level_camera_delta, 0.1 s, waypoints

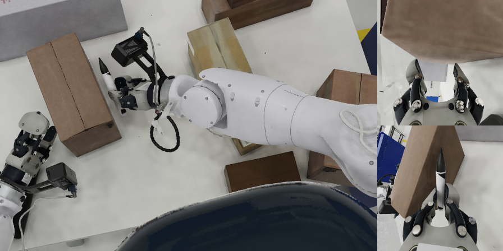R -153 945 347, -81 53 24, 54 54 65, 16. L -297 962 285, 41 5 91, 15 98 -12, 69. Camera 1045, 0 96 28, 100 0 0

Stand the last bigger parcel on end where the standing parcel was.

R492507500500500499484 L505500508499499500501
